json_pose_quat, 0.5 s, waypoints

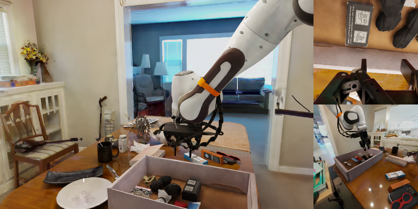R 492 -223 171, 7 -20 -98, 97 24 2, 56. Camera 197 548 539, 47 -86 -19, -88 -48 -1
{"arm": {"position": [0.492, -0.223, 0.171], "rotation": [0.089, 0.615, 0.781, -0.056], "gripper": 0.056}}

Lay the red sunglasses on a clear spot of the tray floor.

{"arm": {"position": [0.412, -0.419, 0.166], "rotation": [0.092, 0.393, 0.912, 0.068]}}
